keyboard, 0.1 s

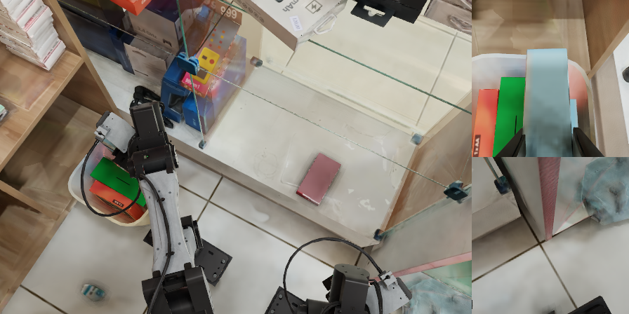R 259 894 36, 50 81 31, 54 -1 -84, 98. L -257 903 364, -60 70 37, 49 -5 87, 27. Camera 1065, 0 94 35, 100 0 0

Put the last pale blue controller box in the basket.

L> r3 x14
